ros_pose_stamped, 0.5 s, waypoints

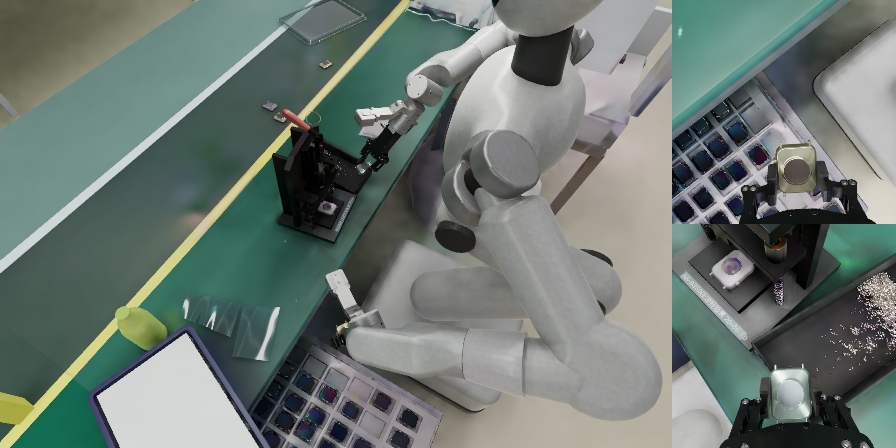R 312 -31 405, 35 51 -78, 83 -56 0, 37. L 130 400 305, 29 -19 -94, -56 -83 0, 37. Camera 9 662 1231, 28 -48 -83, -86 -50 0
right_pose: {position: {x: 0.3122, y: -0.0305, z: 0.4050}, orientation: {x: -0.835, y: -0.441, z: -0.292, w: 0.153}}
right_gripper: {position: 0.0373}
left_pose: {position: {x: 0.1300, y: 0.3995, z: 0.3047}, orientation: {x: 0.941, y: -0.286, z: 0.172, w: 0.050}}
left_gripper: {position: 0.0374}

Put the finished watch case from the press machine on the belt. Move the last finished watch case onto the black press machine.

right_pose: {position: {x: 0.3749, y: -0.0814, z: 0.4057}, orientation: {x: -0.874, y: -0.360, z: -0.304, w: 0.121}}
right_gripper: {position: 0.0000}
left_pose: {position: {x: 0.1531, y: 0.3798, z: 0.3476}, orientation: {x: 0.905, y: -0.388, z: 0.159, w: 0.064}}
left_gripper: {position: 0.0000}
